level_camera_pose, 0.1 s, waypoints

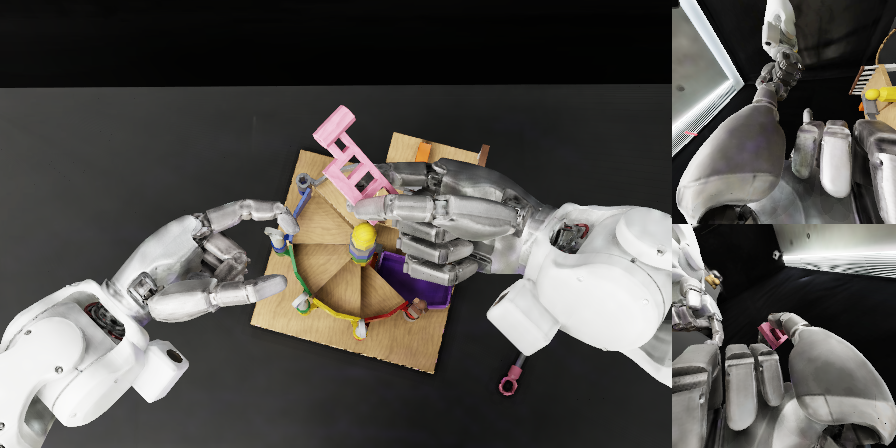R 16 579 137, -94 -32 -11, 34 -87 -36, 4, tips -43 -88 190, -41 -98 190, -26 -77 96, -8 -80 90, 10 -86 79. L -51 682 106, 99 -12 -9, 14 53 83, 55, tips -53 64 197, -52 129 197, -25 79 99, -6 81 93, 14 87 84. Camera 1030, 0 98 20, 100 0 0
R504645284406468489534413464004t500500500i500500500m500500500r500500500l500500500 L487670277599488491514553583055t500500500i500500500m500500500r500500500l500500500

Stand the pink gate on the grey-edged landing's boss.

R504648284410457502543411487000 L487670277599488491514553583058t500501500
